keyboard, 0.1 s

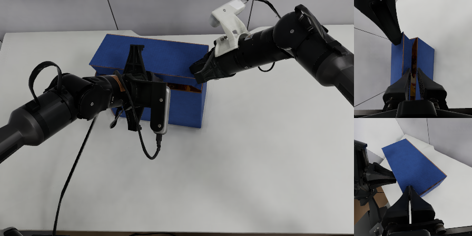R 9 597 367, -71 68 18, 58 43 69, 0. L -76 622 343, 45 75 48, -8 57 -82, 16. Camera 851, -5 92 40, 100 5 0

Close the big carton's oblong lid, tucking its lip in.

R> f1 L> f1
